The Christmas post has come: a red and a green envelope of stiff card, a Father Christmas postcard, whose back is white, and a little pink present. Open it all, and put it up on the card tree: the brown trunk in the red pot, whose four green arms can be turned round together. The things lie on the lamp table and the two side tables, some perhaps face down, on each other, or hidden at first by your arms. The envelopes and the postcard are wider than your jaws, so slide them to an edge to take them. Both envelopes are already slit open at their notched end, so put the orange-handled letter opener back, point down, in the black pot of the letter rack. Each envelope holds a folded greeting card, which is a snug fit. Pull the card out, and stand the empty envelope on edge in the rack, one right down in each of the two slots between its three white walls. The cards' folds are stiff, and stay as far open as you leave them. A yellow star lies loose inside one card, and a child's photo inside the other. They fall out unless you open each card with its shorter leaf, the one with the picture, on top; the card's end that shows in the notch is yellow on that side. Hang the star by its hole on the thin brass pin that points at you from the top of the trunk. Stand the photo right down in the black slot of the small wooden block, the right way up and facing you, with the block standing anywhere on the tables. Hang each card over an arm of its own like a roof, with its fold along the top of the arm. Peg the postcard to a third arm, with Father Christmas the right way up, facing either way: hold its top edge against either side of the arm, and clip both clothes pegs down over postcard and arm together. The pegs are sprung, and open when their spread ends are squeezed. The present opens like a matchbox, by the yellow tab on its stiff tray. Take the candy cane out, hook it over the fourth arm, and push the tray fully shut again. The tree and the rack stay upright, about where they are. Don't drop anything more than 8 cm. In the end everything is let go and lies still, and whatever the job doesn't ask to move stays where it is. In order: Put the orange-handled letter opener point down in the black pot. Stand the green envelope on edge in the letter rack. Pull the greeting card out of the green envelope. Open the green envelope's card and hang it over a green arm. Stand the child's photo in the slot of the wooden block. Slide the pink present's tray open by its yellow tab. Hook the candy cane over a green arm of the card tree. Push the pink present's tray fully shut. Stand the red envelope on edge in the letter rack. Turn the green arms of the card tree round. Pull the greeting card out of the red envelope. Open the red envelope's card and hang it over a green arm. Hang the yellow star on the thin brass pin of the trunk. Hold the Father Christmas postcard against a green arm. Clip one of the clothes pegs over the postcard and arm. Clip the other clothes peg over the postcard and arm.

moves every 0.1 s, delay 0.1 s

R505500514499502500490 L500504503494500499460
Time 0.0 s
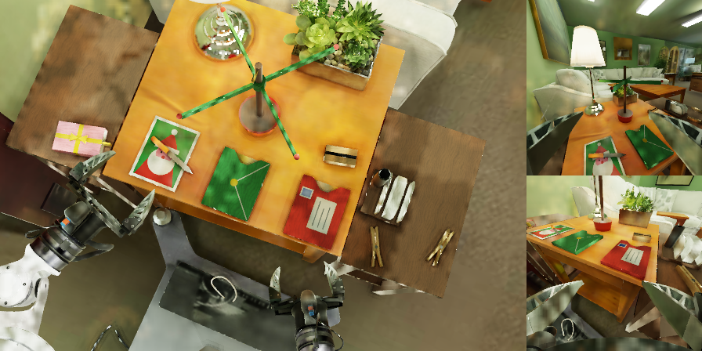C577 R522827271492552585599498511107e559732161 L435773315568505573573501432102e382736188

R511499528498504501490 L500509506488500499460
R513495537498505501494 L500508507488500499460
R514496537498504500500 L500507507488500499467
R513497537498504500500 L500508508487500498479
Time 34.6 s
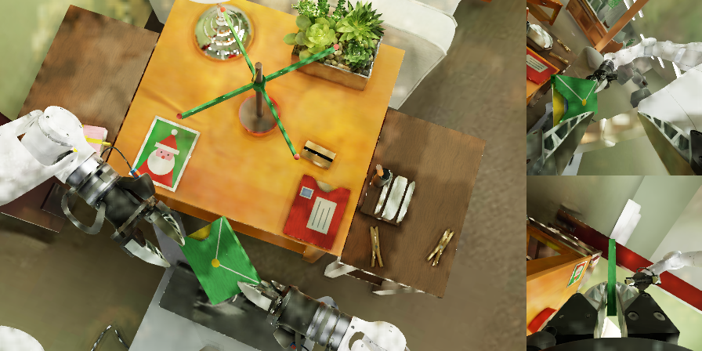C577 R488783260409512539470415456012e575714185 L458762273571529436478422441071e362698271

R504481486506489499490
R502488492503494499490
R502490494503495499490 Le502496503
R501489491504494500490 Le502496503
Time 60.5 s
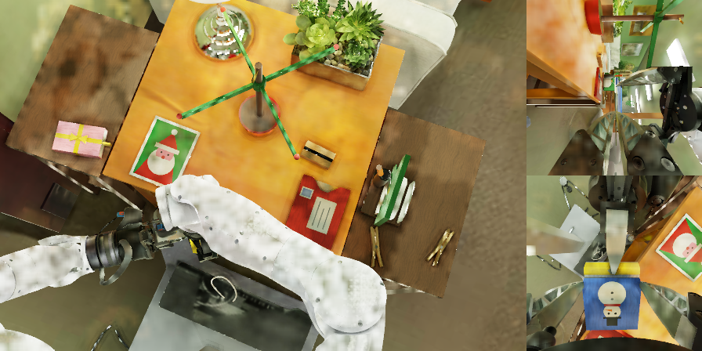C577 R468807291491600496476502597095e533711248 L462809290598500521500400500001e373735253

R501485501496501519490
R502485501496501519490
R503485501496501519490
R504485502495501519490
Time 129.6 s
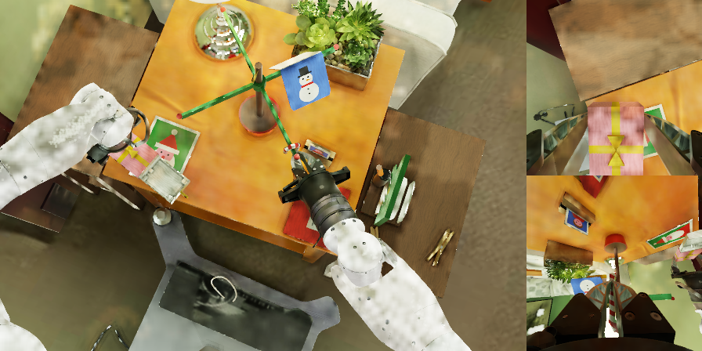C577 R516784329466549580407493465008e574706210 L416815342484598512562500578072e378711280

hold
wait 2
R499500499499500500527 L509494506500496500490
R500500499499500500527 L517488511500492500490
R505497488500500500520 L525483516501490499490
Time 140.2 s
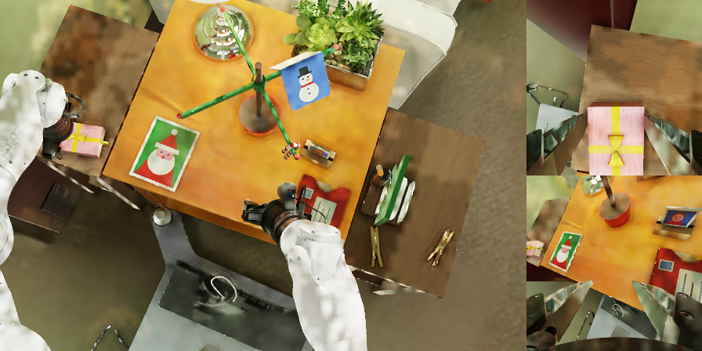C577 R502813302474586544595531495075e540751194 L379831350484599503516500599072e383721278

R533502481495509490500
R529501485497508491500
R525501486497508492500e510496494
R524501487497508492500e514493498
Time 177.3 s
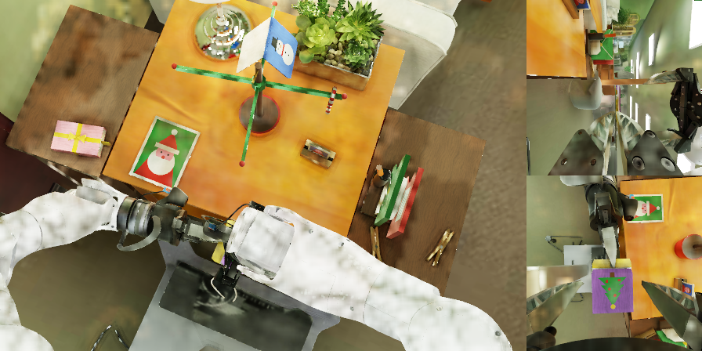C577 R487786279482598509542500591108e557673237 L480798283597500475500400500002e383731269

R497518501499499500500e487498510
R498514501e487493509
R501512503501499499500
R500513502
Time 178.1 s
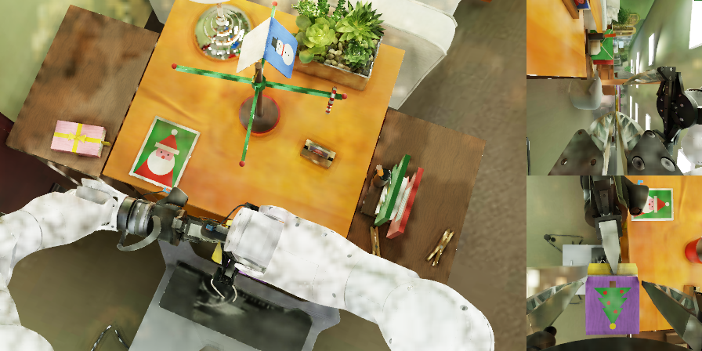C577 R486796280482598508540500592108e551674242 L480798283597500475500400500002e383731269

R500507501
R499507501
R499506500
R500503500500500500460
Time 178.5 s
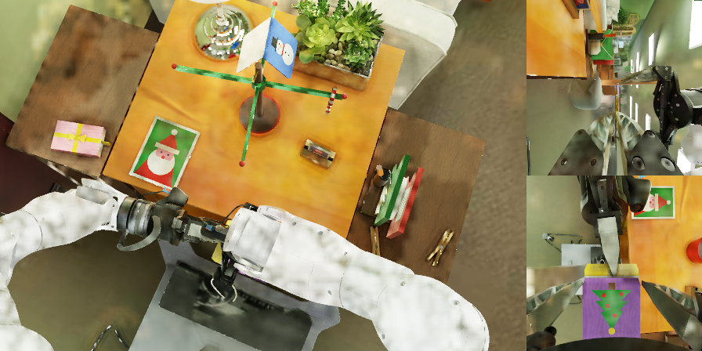C577 R485798280482598508540500592102e550674243 L480798283597500475500400500002e383731269

R499502500500500500460e496498502
R500501501500500500460e496497502
R500500501500500500460
R500499501500500500460
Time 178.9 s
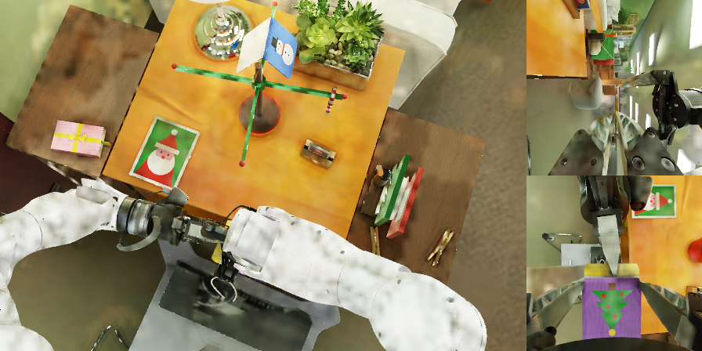C577 R485798280482598508540500592095e550673242 L480798283597500474500400500002e383731269

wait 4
R500494501503500507490
R500488501506500514490
R502485499507500517490
R503485499507501518490
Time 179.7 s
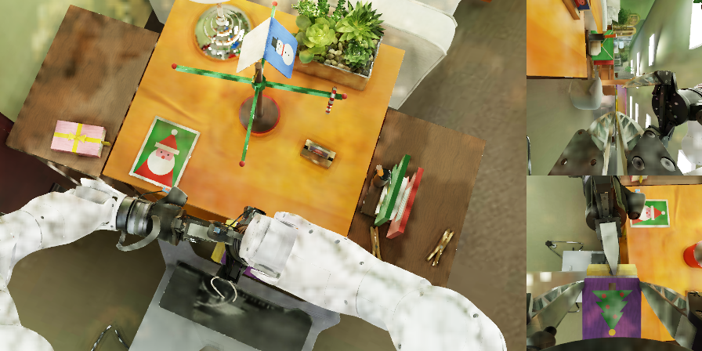C577 R485794280467593514539500592095e558673236 L480798283597500475500400500002e383731269

R504485498507501518490
R504485498507501518490
R505486498507501517490
R506487497507501517490
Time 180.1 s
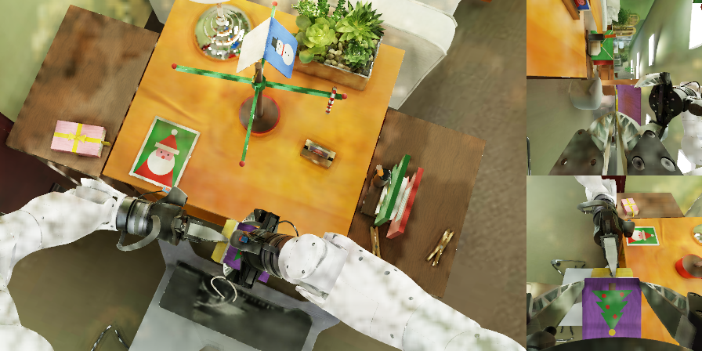C577 R487789280445580523539500592095e569676222 L480798283597500475500400500002e383731269

R506487497507501518490e522518463
R507487497507501518490e518521465
R508488497507501518490
R508489497507501518490
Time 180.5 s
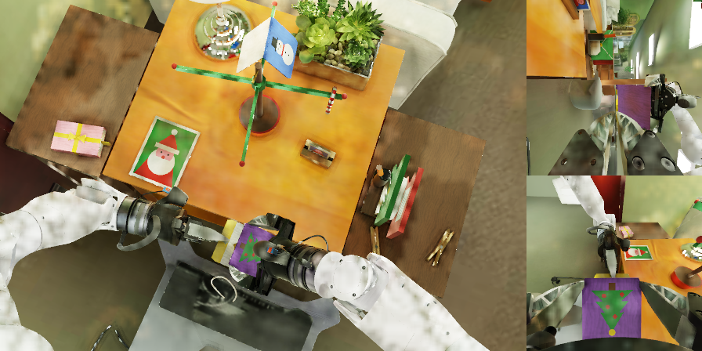C577 R490783278425559531539500592095e577683209 L480798283597500475500400500002e383731269

R509490496507501518490
R510490496507501517490
R508493497506501513490
R506496498504501510490
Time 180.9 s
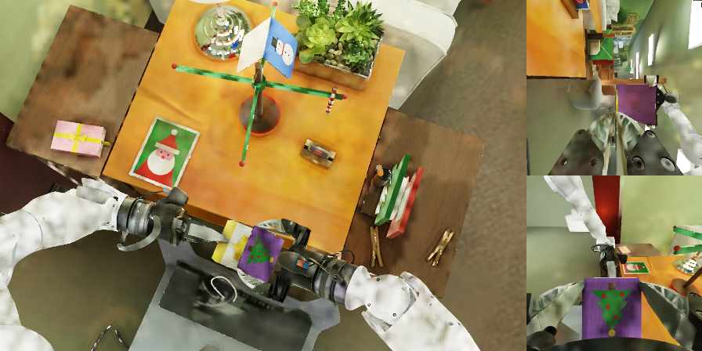C577 R493779277415539536539500592095e578689203 L480798283597500474500400500002e383731269

R505496499503500509490
R505496499503500508490
R503497499503500506490
R501498500501501503490
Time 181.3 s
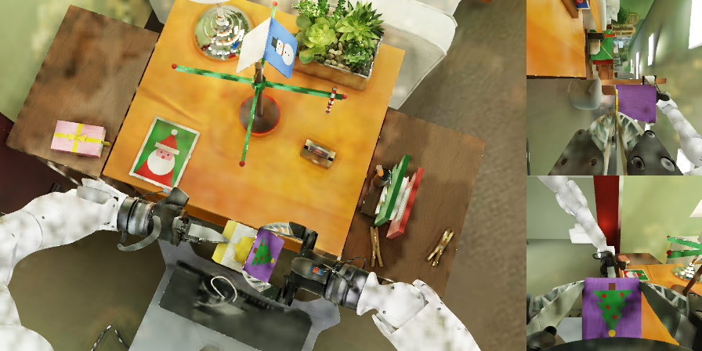C577 R495778276412529537539500592095e578692202 L480798283597500474500400500001e383731269

hold
hold
hold
L500500501500500500535
L500500501500500500536
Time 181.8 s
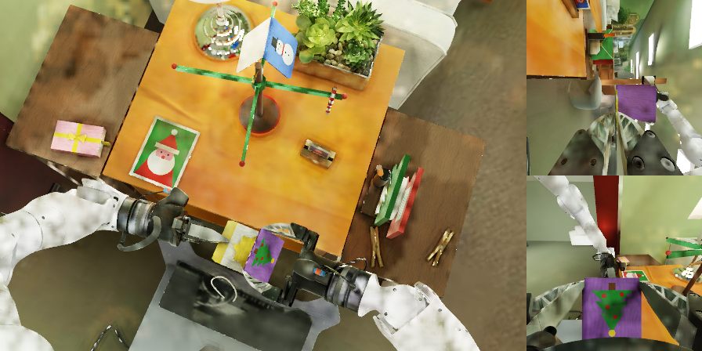C577 R495778276412529538540501592095e578693202 L480798283597500475500400500020e383731269

L500499500500500499525
L501499500500500499506
hold
hold
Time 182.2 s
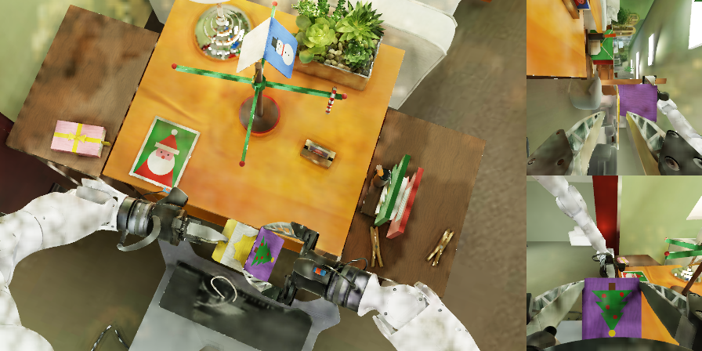C577 R495778276412529538540501592095e578693202 L480798283597500475500400500036e383731269

hold
L489498503501500500540
L478497505503501501540
L478493506509501505529
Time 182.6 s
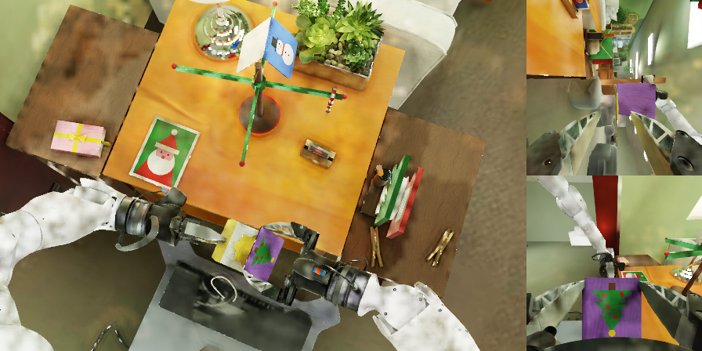C577 R495778276412529538540501592095e578693202 L476798283596501474500400498068e380729269

L487487505514502506510
L494480503516504506500
L497480502517505506500
L498480501518505505500
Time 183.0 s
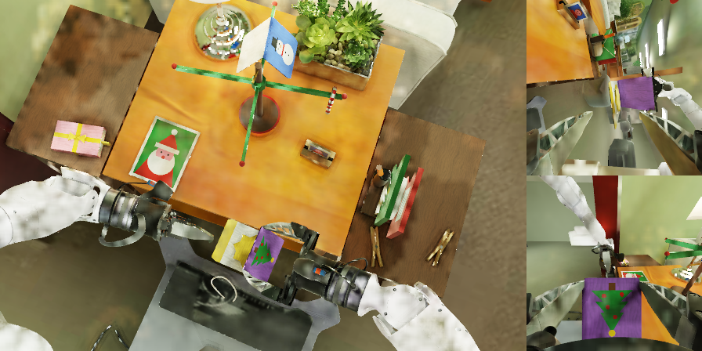C577 R495778276412529538540501592095e578693202 L471794284594517471510403476078e371719270

L500482500518505505500
L502484500517505505500
L503484500517505505500
L504486499518505505500
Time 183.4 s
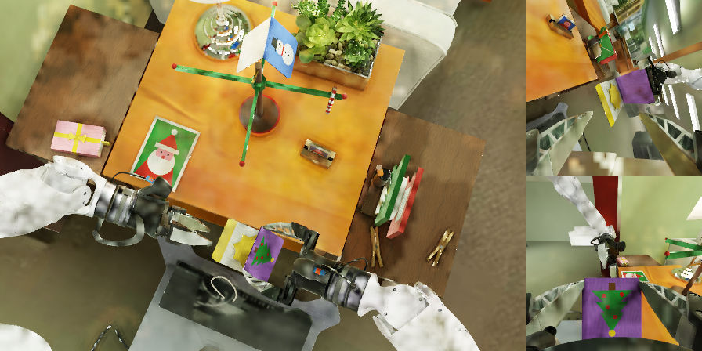C577 R495778276412529538540501592095e578693202 L471789284590532471516413452078e364709268

L505487498518506505500
L507489497517506504500
L508490498517506504500
L508492497517506505500
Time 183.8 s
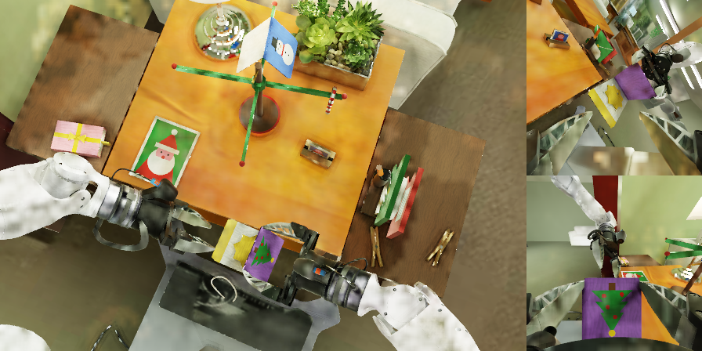C577 R495778276412529538540501592095e578693202 L473786283584548474517432429078e360702267

L509492496518507505500
L509494495517507505500
L510496495517507504500
L510498495517507505500
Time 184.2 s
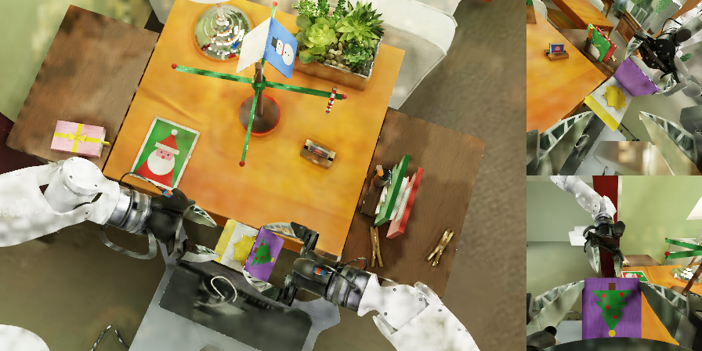C577 R495778276412529538540501592095e578693202 L476786282578559479514451414078e359699266

L511499495516507505500
L512500495516507505500e501506500
L512502494517507505500e503509501
L511503491515507505500
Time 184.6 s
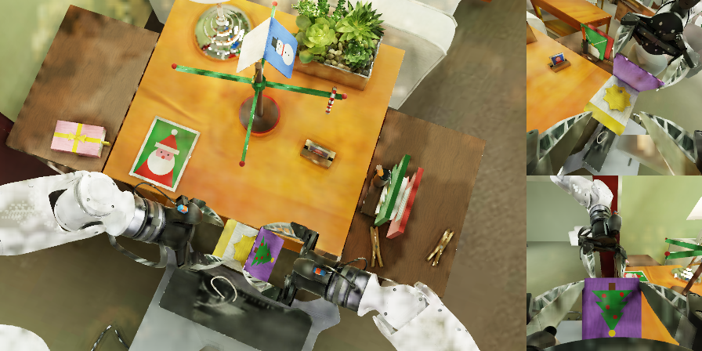C577 R495778276412529538540501592095e579693202 L480788280570571489508477403078e360701267

Re501504496 L509504491512506505500
Re501504496 L508503494509505504500
L507503496507504503500
L506503497507503503500
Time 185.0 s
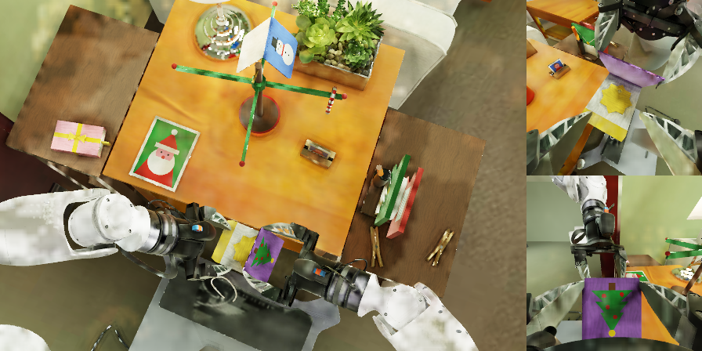C577 R495778276412529538540501592095e579694201 L482790279565576494503489401078e362703268

L505504496507503503500
L505503496506504502500
L504503497506503502500
L502501499503502502500
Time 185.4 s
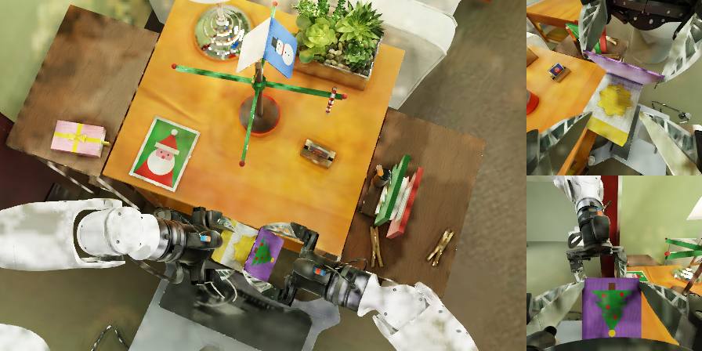C577 R495778276412529538540501592095e579694201 L483792278562579499500499400078e363705269

L502500497
hold
hold
hold
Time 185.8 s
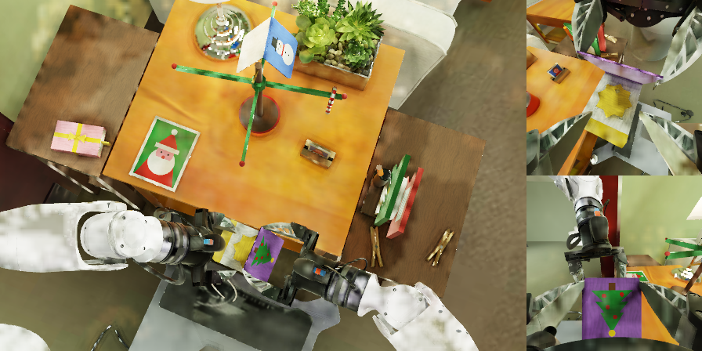C577 R495778276412529538540501592095e579694201 L484791277561579497496499400078e365706271

hold
L502492502501507501500
L503486503502514503500
L505484508502517503500
L506486509502517502500
L506491510502517502500
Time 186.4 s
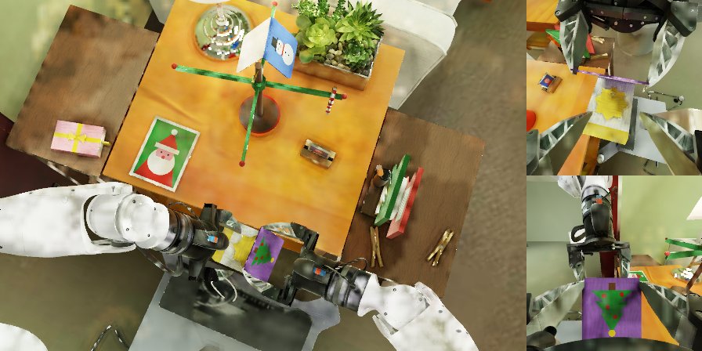C577 R495778276412529538540501592095e579694201 L485787278556582486475500403078e369705275

L506494508501517502500
L505498508501517501500
L504501507501518501500
L504506506500518501500
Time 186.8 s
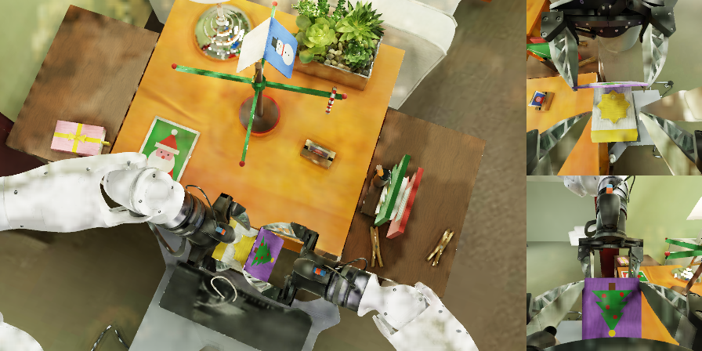C577 R495778276412529538540501592095e579694201 L487786279548583471448500415078e377705282

L505508507500516500500
L502507506500509500500e514507506
L501506504500506500500e509507503
L502506501499506500500
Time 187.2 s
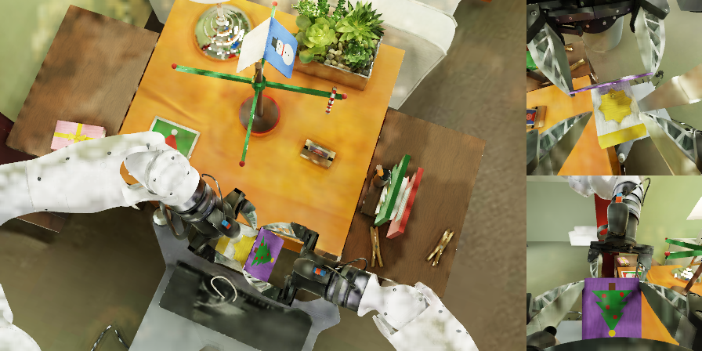C577 R495778276412529538540501592095e579694201 L488789281543583464436500423078e383707285

L502507501499507500500
L502507502499507500500
L501507503500507500500
L501504502500504500500
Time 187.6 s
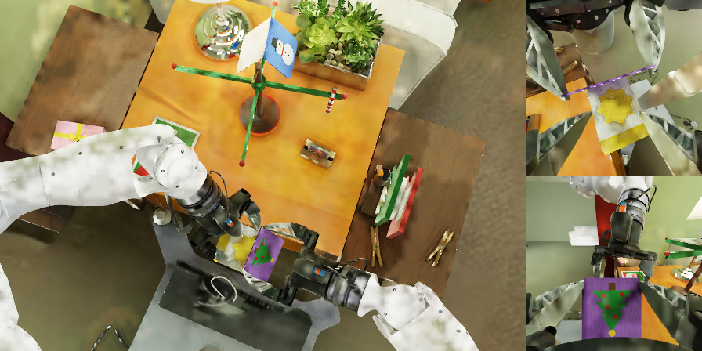C577 R495778276412529538540501592095e579694201 L488792282539582459429499430078e387708287

hold
hold
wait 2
L504502495500500499495
L507505492500501499495
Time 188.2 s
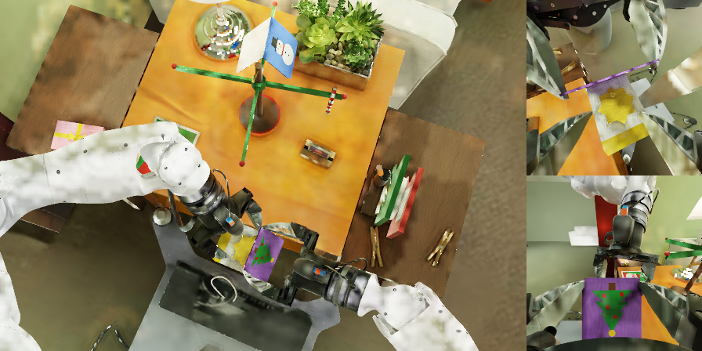C577 R495778276412529538540501592095e579694201 L489792282540582459429500430076e388709287

L507506489
L505505494
L503505496
L502506497
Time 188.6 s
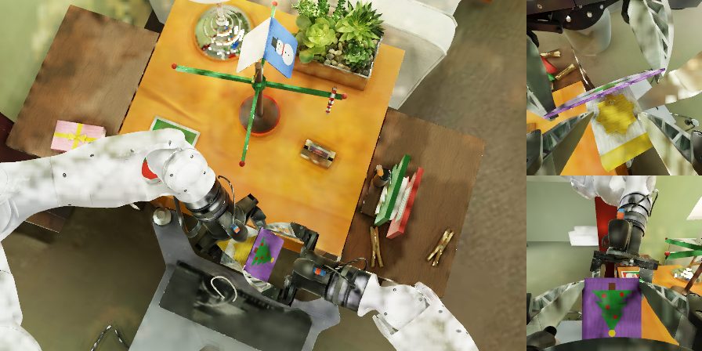C577 R495778276412529538540501592095e579694201 L491794279540582459428500431073e390710287

L502507497
L502508498
L501508499
L500507499
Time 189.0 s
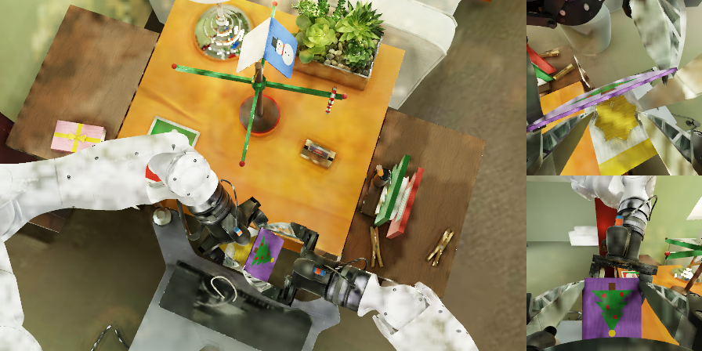C577 R495778276412529538540501592095e579694201 L492796278539582459428500431073e390711287

L500504500500500500460
L500502500500500500460
L500501500500500500460
L500501500500500500460
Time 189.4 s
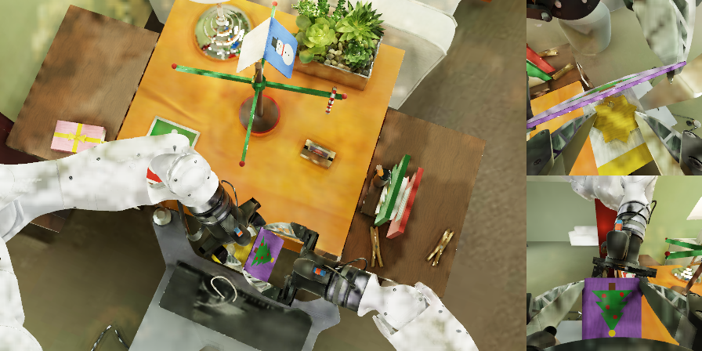C577 R495778276412529538540501592095e579694201 L492797278539582458428500431060e391711287

L500501500500500500460
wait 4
L497494501
L496487502
L485481507
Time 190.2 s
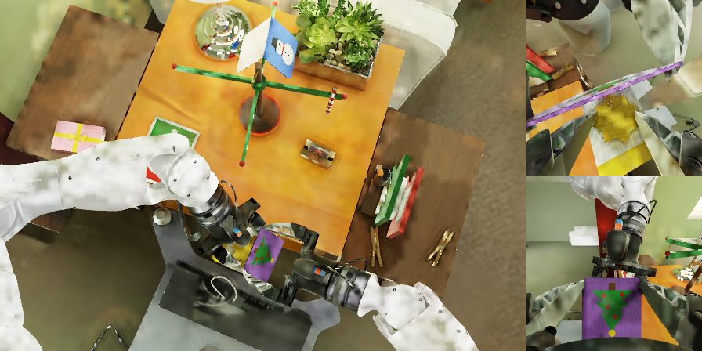C577 R495778276412528538540501592095e579694201 L491795277539582458428499431060e389710287

L474481512
R502502500 L476488512
L482485513502498497490
L479481515504497495490
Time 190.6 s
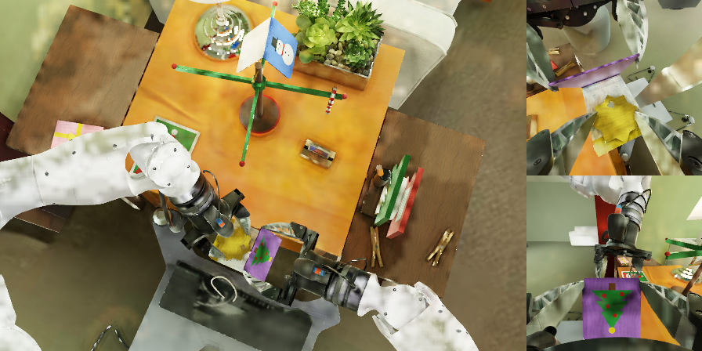C577 R495778276412529538540501592095e579694201 L483789281540582459428501431060e382706284

L482485515504497496490
L486483515506496493490
L485479520509495489490
L485484518508495492490
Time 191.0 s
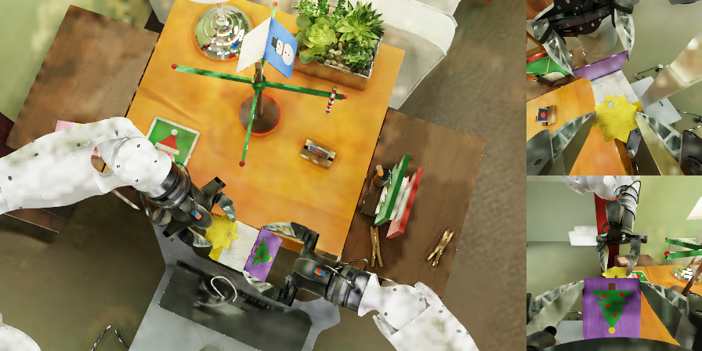C577 R495778276412529538540501592095e579694201 L475782290552580471434516427060e370700277

L486485518508495492490
L486482522510494489490
L486488519508495492490
L488488518508495492490
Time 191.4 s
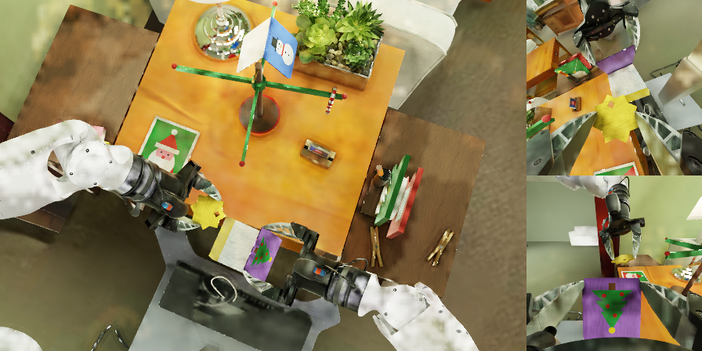C577 R495778276412529538540501592095e579694201 L470777297563576483441531425060e361695269

L488484524511494489490
L489490518507495493490
L491493517507495493490
L492488524511494489490
